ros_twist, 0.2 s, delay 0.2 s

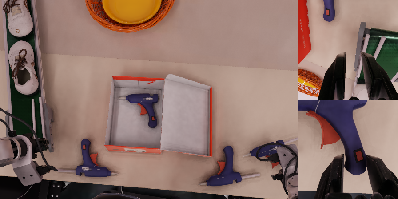R 244 -403 44, 40 -17 -90, 30 -90 30, 27. L 205 268 137, 33 -18 -93, -34 89 -29, 17. Camera 78 -32 1002, 32 5 -95, 14 -99 0

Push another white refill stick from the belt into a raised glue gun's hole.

right_twist: {linear: {x: -0.001, y: 0.001, z: -0.034}, angular: {x: 0.09, y: 0.06, z: -0.01}}
right_gripper: {position: 0.000}
left_twist: {linear: {x: -0.009, y: 0.035, z: -0.020}, angular: {x: 0.30, y: -0.10, z: -0.02}}
left_gripper: {position: 0.017}
